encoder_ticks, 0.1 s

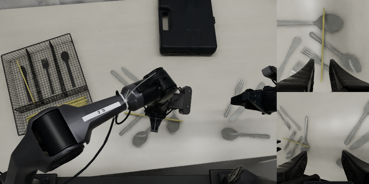R joints -38 85 -44 36 67 -49, 234 -331 145, 24 49 -84, -5 -85 -52, 59. L joints -58 124 -98 -1 66 43, 231 -79 96, 3 -5 -100, -98 19 -4, 25. Camera -2 0 849, 37 -3 -93, -3 -100 2
1621,3011,1545,2452,2813,1489,59,1386,3455,936,2040,2802,2533,25

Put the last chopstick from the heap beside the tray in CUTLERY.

1621,3011,1545,2452,2813,1489,60,1394,3465,965,2041,2774,2541,15
